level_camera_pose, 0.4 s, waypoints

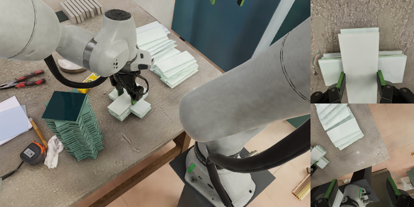R 228 388 684, -14 99 -7, 97 15 17, 91. L -101 667 520, -3 100 -1, 80 1 -60, 62. Camera 710, 0 80 59, 100 -1 0
R557597421486599493597515517091 L475667380497600499580501440062

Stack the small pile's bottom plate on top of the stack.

L475667380500600500581500441021
